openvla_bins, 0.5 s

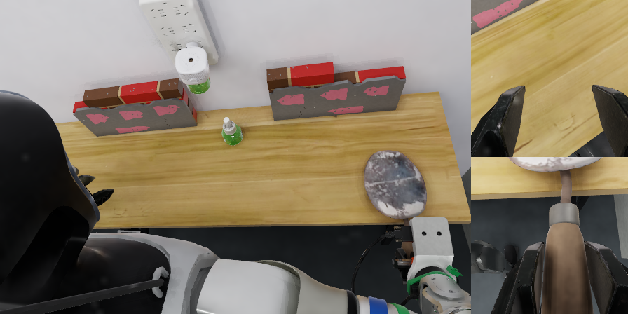R 304 166 620, 18 -15 97, 98 -4 -18, 30. L -283 60 744, 54 -29 79, 82 42 -40, 55. Camera 717, -20 -44 -88

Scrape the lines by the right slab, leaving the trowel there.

129 95 144 129 129 129 0 128 128 128 128 128 128 179
